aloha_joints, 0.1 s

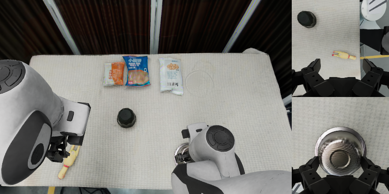R joints 23 5 -5 -162 3 166 -47, 346 -142 46, -1 0 -100, 29 -96 0, 83. L joints 0 -39 0 -155 1 113 44, 323 252 298, -4 1 -100, -100 -1 4, 85. Camera 216 33 883, 40 3 -92, 11 -99 1
[-0.007, -0.687, 0.007, -2.698, 0.012, 1.969, 0.774, 1.00, 0.395, 0.088, -0.091, -2.826, 0.046, 2.901, -0.815, 0.97]

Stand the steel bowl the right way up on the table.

[-0.045, -0.599, 0.061, -2.663, -0.105, 2.007, 0.846, 0.53, 0.370, -0.039, -0.088, -2.820, 0.224, 2.767, -1.001, 0.85]
